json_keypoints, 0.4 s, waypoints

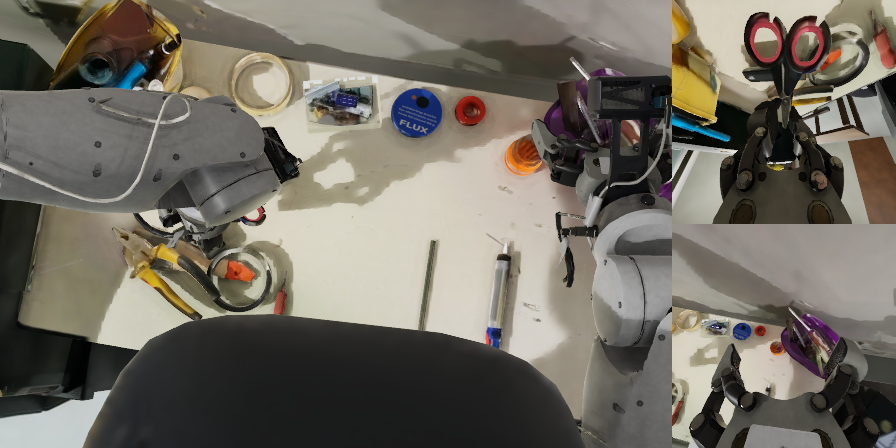R 462 -237 220, 81 14 -57, 16 -99 -1, 121. L 306 191 103, -12 26 -96, -79 -61 -6, 9. Camera 183 -1 1047, 16 2 -99, 14 -99 0
{"right": {"points": [365.3, -252.9, 288.4, 451.0, -167.3, 220.2, 473.6, -306.1, 219.2]}, "left": {"points": [320.7, 159.4, 217.4, 294.1, 182.3, 101.7, 317.4, 200.1, 103.6]}}

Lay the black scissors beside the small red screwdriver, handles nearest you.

{"left": {"points": [287.7, 119.5, 212.0, 283.3, 138.7, 93.2, 303.3, 139.3, 94.3]}}
